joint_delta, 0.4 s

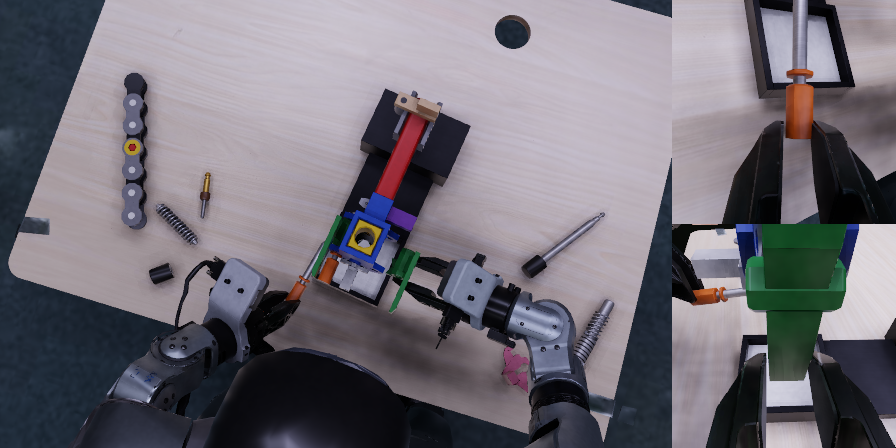R joints -40 -26 48 56 32 -42 61, 241 -32 111, 10 94 -32, 99 -11 -1, 20. L joints 21 23 -10 -23 -29 29 -12, 166 90 79, 61 -48 -63, -29 -88 39, 13. Camera 112 11 1082, 16 5 -99, 32 -95 0

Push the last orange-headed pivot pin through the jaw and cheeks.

R500501500502500499500480 L532443456450433574525487
